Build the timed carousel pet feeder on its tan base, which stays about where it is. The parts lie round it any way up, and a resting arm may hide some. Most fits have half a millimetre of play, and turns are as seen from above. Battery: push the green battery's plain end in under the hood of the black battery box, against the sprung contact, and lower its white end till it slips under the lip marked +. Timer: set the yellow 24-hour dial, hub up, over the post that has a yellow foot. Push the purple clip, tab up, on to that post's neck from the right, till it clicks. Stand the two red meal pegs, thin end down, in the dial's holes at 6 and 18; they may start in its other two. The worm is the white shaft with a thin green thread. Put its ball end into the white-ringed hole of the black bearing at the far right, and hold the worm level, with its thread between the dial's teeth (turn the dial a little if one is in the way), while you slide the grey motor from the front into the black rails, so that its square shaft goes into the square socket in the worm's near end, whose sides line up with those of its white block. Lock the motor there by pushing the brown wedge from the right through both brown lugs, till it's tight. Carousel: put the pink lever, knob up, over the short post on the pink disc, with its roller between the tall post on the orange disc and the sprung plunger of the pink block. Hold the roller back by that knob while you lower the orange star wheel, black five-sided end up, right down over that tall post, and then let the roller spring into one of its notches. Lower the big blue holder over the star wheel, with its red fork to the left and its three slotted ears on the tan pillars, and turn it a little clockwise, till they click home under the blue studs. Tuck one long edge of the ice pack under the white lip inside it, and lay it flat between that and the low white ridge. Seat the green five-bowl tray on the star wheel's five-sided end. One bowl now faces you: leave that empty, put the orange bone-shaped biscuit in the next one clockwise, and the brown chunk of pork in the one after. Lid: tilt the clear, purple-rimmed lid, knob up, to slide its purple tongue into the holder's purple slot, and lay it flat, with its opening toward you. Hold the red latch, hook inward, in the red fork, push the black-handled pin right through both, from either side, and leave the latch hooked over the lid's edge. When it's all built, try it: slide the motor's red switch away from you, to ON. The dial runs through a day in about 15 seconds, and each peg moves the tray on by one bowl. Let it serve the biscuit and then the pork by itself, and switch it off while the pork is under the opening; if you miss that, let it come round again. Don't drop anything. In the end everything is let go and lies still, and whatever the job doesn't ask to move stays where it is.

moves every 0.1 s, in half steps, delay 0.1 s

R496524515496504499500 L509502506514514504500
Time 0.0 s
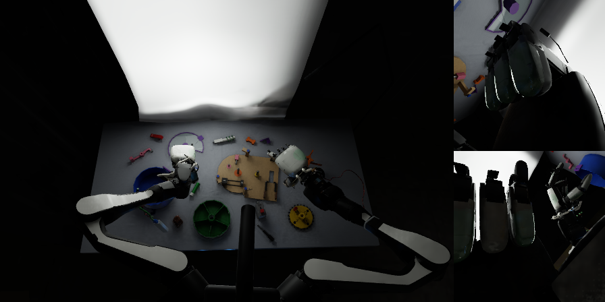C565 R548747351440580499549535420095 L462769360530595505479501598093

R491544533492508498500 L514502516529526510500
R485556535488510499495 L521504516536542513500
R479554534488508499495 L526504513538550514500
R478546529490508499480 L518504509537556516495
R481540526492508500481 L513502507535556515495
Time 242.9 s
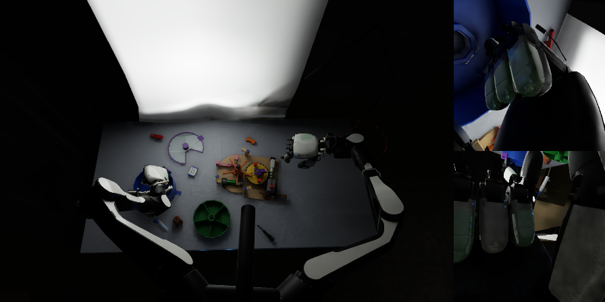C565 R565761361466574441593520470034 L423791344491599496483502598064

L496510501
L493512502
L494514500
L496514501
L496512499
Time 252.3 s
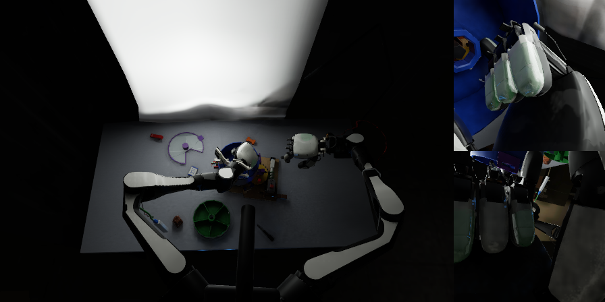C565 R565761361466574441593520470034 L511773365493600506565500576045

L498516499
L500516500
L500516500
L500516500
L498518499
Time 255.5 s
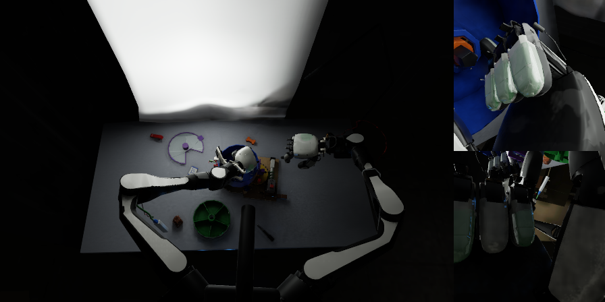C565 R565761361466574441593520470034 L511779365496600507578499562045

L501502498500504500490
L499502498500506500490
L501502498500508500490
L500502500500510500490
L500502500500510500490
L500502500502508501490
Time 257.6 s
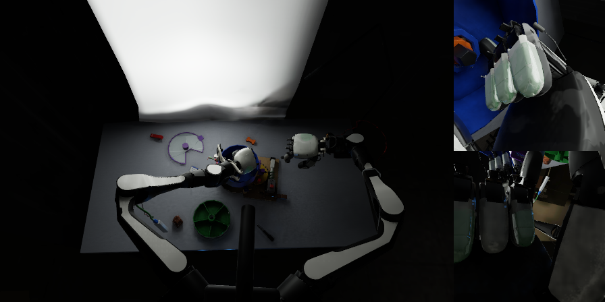C565 R565761361466574441593520470034 L511778365498600508586498551046

L498502499499500502506
L501502498498498499506
L501502498498498499506
L501502498498498499506
L501502498498498499505
L501502498498498499505
L501502498498498499506
L501502498498498499506
L501502498498498499505
L499480498498498499505
L499456496498498499506
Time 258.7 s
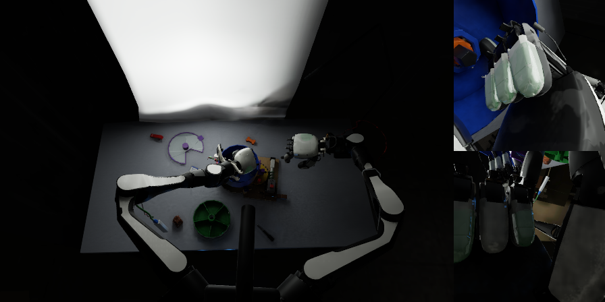C565 R565761361466574441593520470034 L511778365496600509587499550048

L503426490495496495506
L501410490495494495505
L464414497486484476500
L428424506476474457500
L377454521477462455509
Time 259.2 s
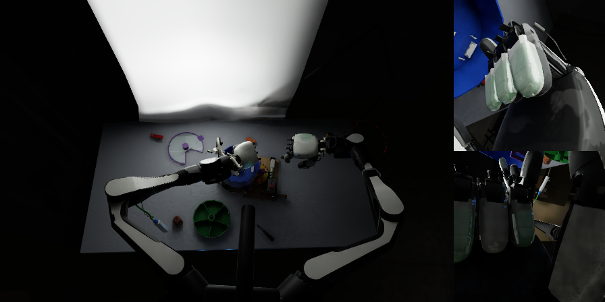C565 R565761361466574441593520470034 L509759364508600505585490552050

L345480530476452457509
L344522521478454472512
L347552516478456482510
L368582505475458491510
L389596498470458494508
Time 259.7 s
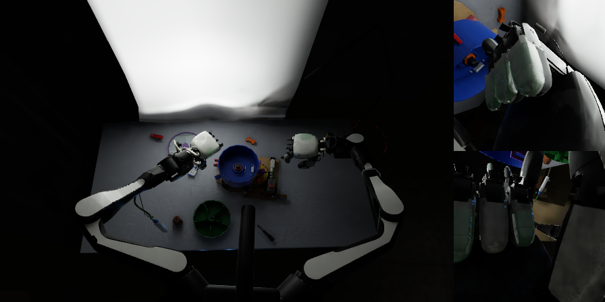C565 R565761361466574441593520470034 L476766369530595495560485579059

L407596492473464499506
L422592492479470503505
L444572492484478500500
L461556492488484499500
L480528497494490498500
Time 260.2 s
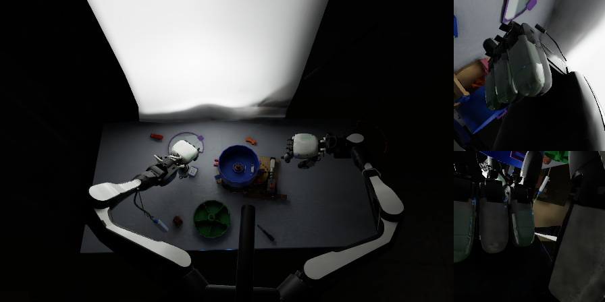C565 R565761361466574441593520470034 L458786367530594487541499591061

L495512497496494499500
L503502497
L503500497
L503498497
L503498497
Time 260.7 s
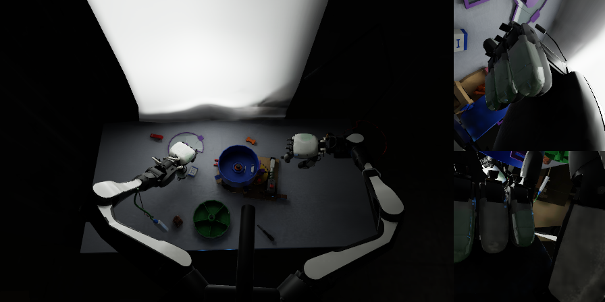C565 R565761361466574441593520470034 L457787367530595487540500592061

L503498497
hold
L503498497
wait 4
L505514495
L509526496
L512532495
L508524494
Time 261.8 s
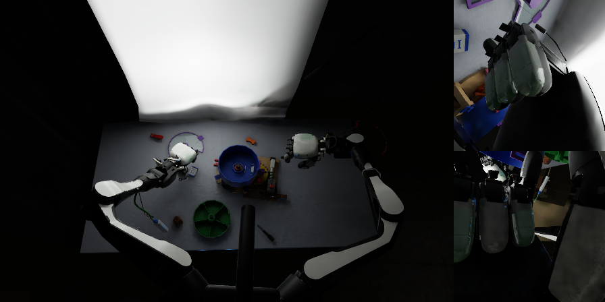C565 R565761361466574441593520470034 L458790367531594486539501592061

L505518497
L501516498
L501518498
L501520498
L502516499
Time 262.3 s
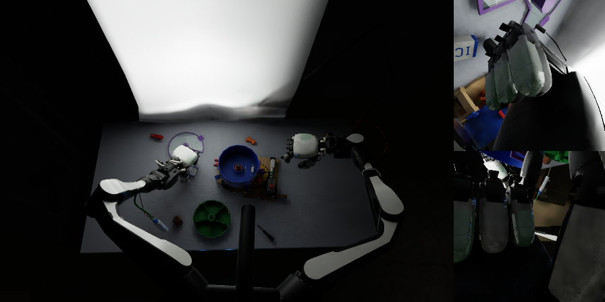C565 R565761361466574441593520470034 L459794366531594486539501592061

L501512498500500500492
L501512498500502500492
L501512498500502500482
L502514499499502502484
L502514501501504502472
